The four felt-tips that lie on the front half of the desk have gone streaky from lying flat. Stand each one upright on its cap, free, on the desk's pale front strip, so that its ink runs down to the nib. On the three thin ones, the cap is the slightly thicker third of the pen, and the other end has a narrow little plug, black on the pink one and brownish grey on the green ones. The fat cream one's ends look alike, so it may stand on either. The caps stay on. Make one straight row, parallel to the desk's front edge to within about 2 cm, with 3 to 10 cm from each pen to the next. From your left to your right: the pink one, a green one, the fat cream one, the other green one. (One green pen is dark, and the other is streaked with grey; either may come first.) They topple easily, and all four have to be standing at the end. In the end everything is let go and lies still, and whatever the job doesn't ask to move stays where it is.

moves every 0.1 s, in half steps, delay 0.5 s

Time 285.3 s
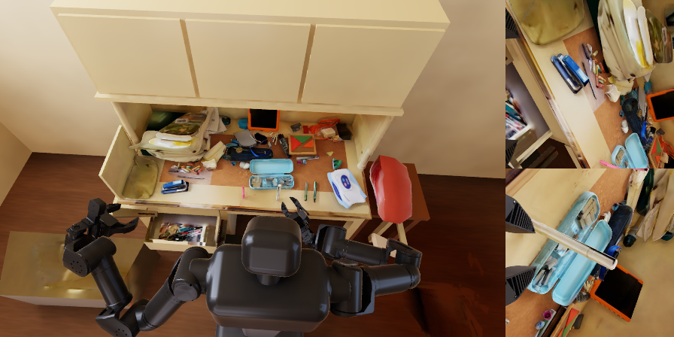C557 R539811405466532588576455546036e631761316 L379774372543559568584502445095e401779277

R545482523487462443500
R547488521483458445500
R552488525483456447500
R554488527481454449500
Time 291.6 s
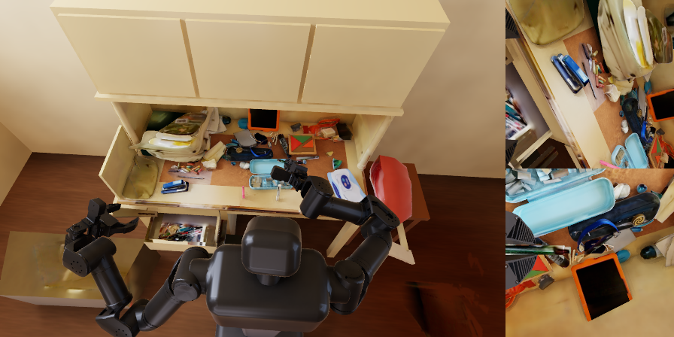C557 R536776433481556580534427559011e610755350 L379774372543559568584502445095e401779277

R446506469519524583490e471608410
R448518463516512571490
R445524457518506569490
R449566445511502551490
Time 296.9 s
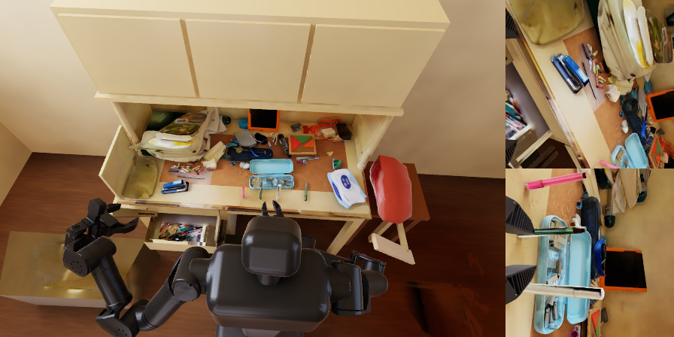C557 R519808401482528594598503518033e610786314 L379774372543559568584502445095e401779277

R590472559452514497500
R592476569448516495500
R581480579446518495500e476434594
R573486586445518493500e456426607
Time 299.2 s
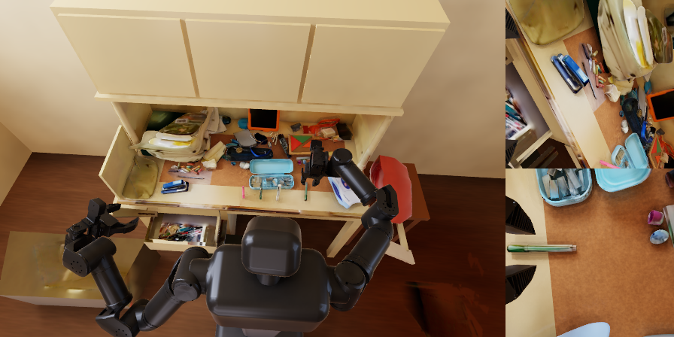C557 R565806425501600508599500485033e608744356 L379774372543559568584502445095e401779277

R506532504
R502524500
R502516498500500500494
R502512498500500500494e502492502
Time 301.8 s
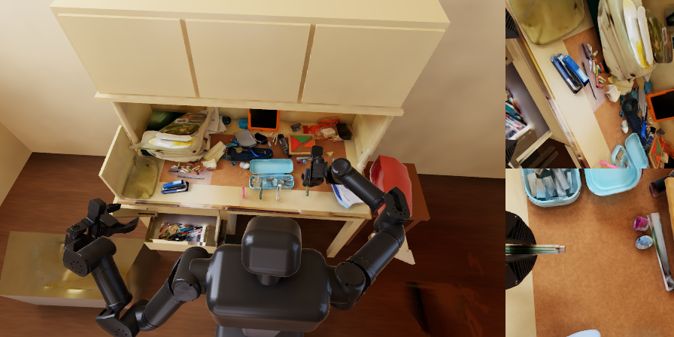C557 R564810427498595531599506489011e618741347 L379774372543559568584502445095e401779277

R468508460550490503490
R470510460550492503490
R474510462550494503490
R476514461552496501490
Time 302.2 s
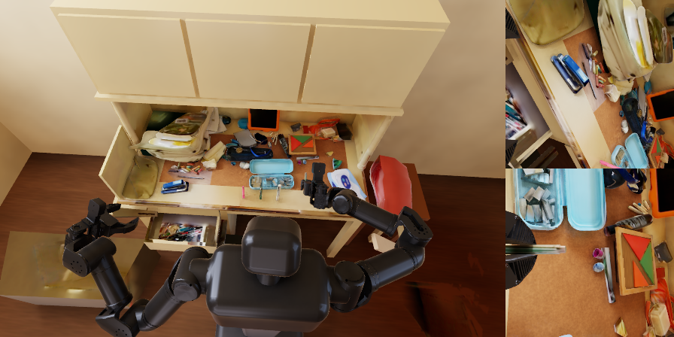C557 R560802425489568573599511504011e631744330 L379774372543559568584502445095e401779277

R478514463554498501490
R484532471540500500490
R493544480528500500490
R500540492514500501490
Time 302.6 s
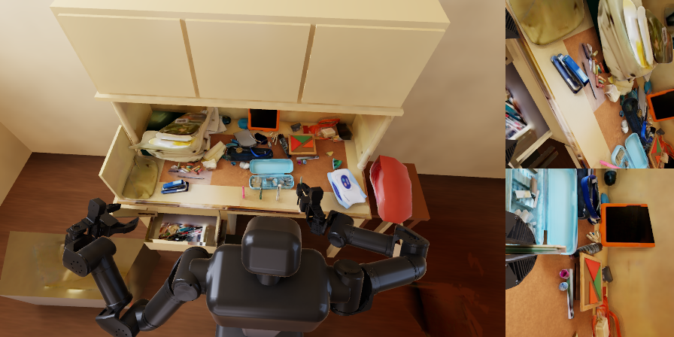C557 R553800419482530594598507516010e632753321 L379774372543559568584502445095e401779277

R502540498
R500518500
R500506500
hold
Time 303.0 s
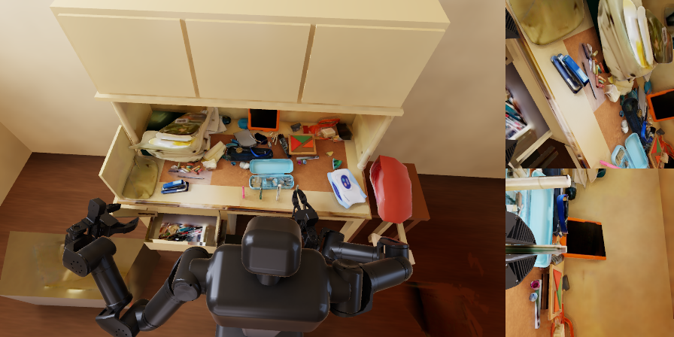C557 R549802412480495598598501520010e626766321 L379774372543559568584502445095e401779277

hold
R500506500
R500512500
R498512500
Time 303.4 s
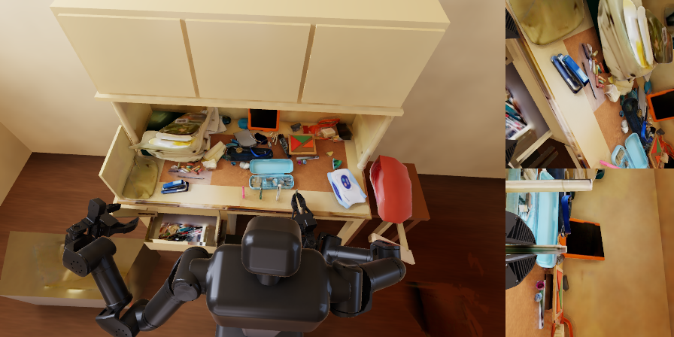C557 R549807411480492598598500520010e622772321 L379774372543559568584502445095e401779277

R498508500
R500502500500500500514
hold
R500500498500500500510
R500500496
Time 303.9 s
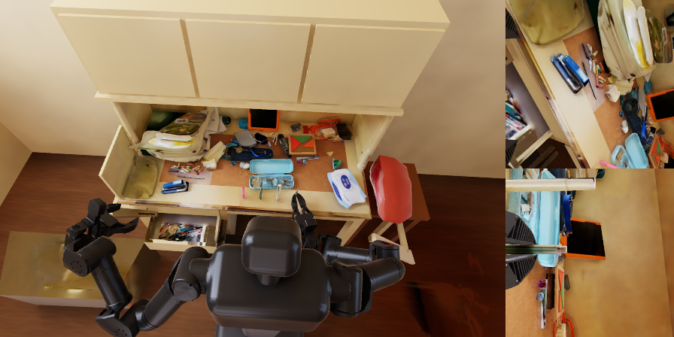C557 R549809412480492598598501520010e621772321 L379774372543559568584502445095e401779277

R503502486500500500512
R507502476500500500512
R510502461500500500509
R509500451
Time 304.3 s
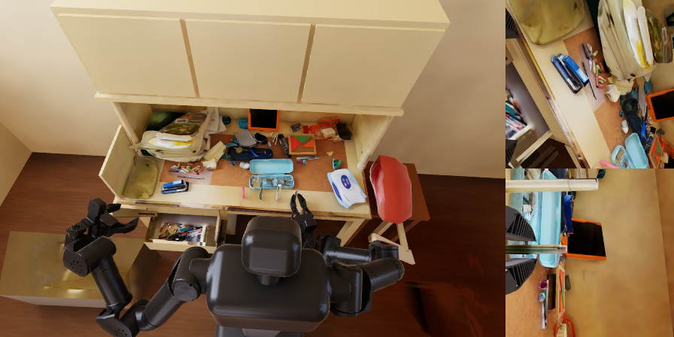C557 R549809412480491598598501520020e621773321 L379774372543559568584502445095e401779277

R510494437
R514486431
R512480439
R509474449
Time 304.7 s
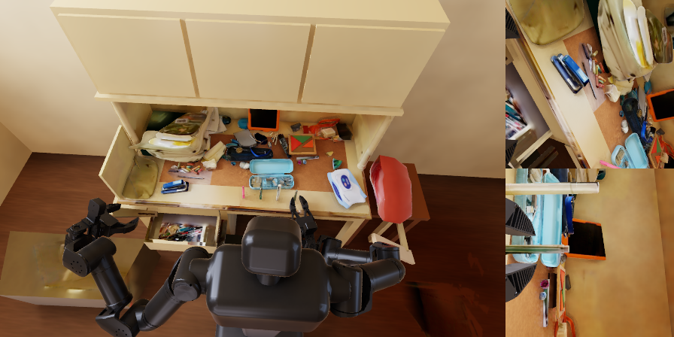C557 R550809408480491598598500520031e622772319 L379774372543559568584502445095e401779277

R504482474
R500496492
hold
hold
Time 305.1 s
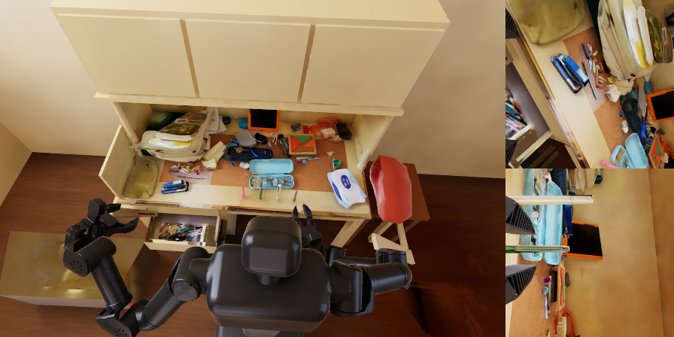C557 R552807396480491598598500520033e626770314 L379774372543559568584502445095e401779277

hold
hold
hold
hold
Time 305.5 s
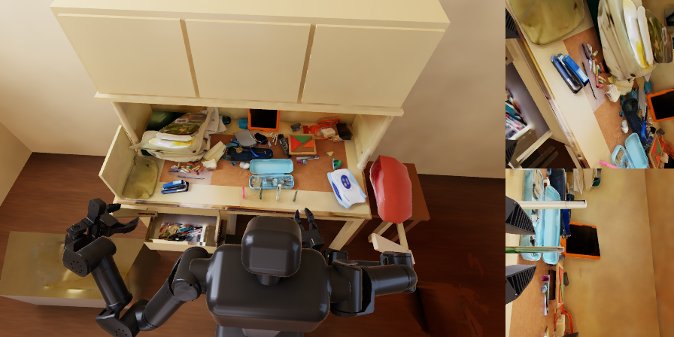C557 R553804391480491598598500520033e629767311 L379774372543559568584502445095e401779277

hold
hold
hold
hold
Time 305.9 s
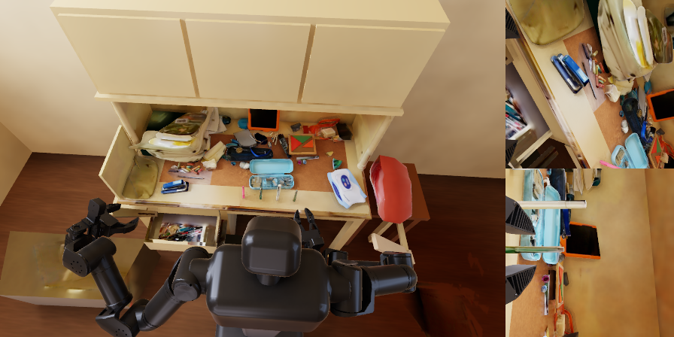C557 R553804391480491598598500520033e629767311 L379774372543559568584502445095e401779277

hold
hold
hold
hold
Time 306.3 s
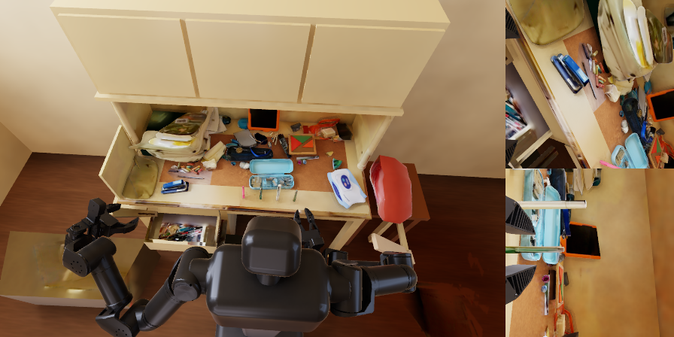C557 R553804391480491598598500520033e629767311 L379774372543559568584502445095e401779277

done
